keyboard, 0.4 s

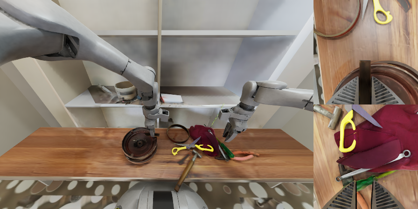R 440 511 391, 0 100 0, 25 0 97, 29. L -23 512 425, 3 99 10, -10 10 -99, 20. Base. Camera 633, 0 55 84, 100 0 0

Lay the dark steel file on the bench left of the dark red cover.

L> a107 r13 w36 i2 e3 x6
